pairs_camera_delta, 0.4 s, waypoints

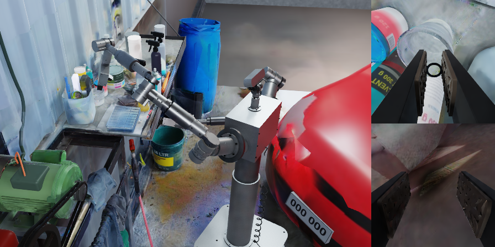R -236 -34 2234, -88 -19 -44, 44 6 -90, 44. L -458 -196 1974, -33 64 69, 10 75 -65, 13. Base. Camera 1062, 0 -83 -56

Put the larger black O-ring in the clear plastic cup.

R: position x=+0 y=+0 z=+0 grip=+1 | L: position x=-18 y=+18 z=+34 rotation rx=+0.2 ry=+0.2 rz=+0.0 grip=-13 | base forward=+0 left=+0 turn_left=+0.0
